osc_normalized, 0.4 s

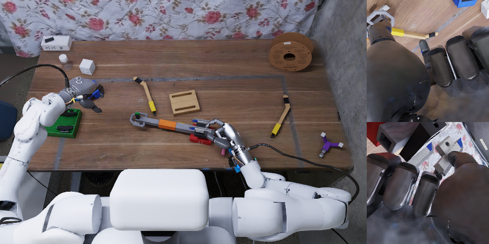R 444 -123 121, 26 93 -26, -96 27 2, 8, tips -48 -155 230, -47 -171 230, -23 -145 131, -4 -146 130, 13 -153 123. L 498 297 227, 3 -10 -99, 100 2 3, 55, tips -66 141 220, -66 206 219, -29 158 121, -10 158 117, 5 162 110. Camera -166 -42 1252, 50 1 -87, 1 -100 0

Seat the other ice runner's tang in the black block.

[0.003, -0.004, -0.006, -0.006, -0.001, 0.001, 1.00, 0.000, 0.000, 0.000, 0.000, 0.000, 0.000, 0.000, 0.000, 0.000, 0.000, 0.000, 0.000, 0.000, 0.000, 0.000, -0.009, 0.088, -0.002, 0.070, 0.017, 0.003, -0.22, 0.000, 0.000, 0.000, 0.000, 0.000, 0.000, 0.000, 0.000, 0.000, 0.000, 0.000, 0.000, 0.000, 0.000, 0.000]
